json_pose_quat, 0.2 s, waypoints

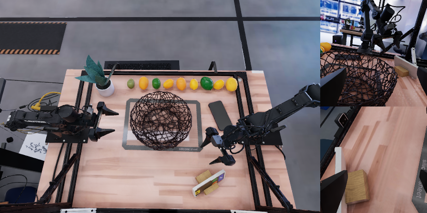R -140 -194 149, -40 64 -65, 91 33 -24, 80. L -15 220 214, -6 -100 2, -98 7 19, 80. Camera -308 14 1038, 41 1 -91, 1 -100 0
{"right": {"position": [-0.140, -0.194, 0.149], "rotation": [0.392, -0.563, -0.714, -0.138], "gripper": 0.080}, "left": {"position": [-0.015, 0.220, 0.214], "rotation": [0.567, 0.525, -0.460, 0.437], "gripper": 0.080}}

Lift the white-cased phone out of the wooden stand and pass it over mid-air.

{"right": {"position": [-0.213, -0.208, 0.130], "rotation": [0.344, -0.515, -0.785, 0.001]}}
